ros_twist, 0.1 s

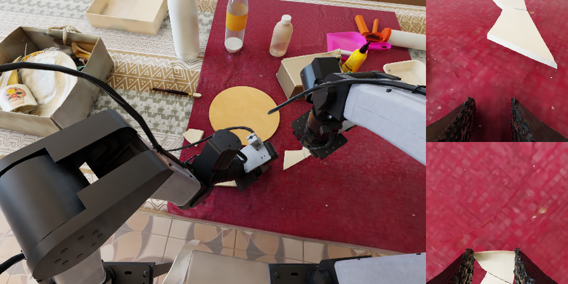R 302 -247 54, 13 -24 -96, -85 -53 2, 33. L 268 -134 13, 31 -83 -47, -93 -36 3, 30. Camera 54 3 551, 46 -1 -89, 1 -100 1

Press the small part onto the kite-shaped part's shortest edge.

right_twist: {linear: {x: 0.018, y: 0.000, z: 0.001}, angular: {x: 0.01, y: 0.09, z: 1.18}}
right_gripper: {position: 0.027}
left_twist: {linear: {x: -0.003, y: -0.002, z: 0.003}, angular: {x: 0.00, y: 0.00, z: 0.00}}
left_gripper: {position: 0.030}
